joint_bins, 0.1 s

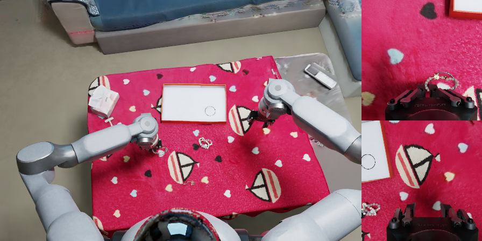R joints 22 31 -77 98 162 -38 67, 442 -302 164, 0 0 -100, -20 -98 0, 49. L joints 12 -49 60 -95 -143 23 -69, 384 130 11, 0 0 -100, 6 -100 0, 8. Camera 58 -13 1292, 34 1 -94, -1 -100 -2

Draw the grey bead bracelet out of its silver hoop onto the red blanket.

128 128 128 128 128 128 128 124 127 129 127 125 126 128 125 0
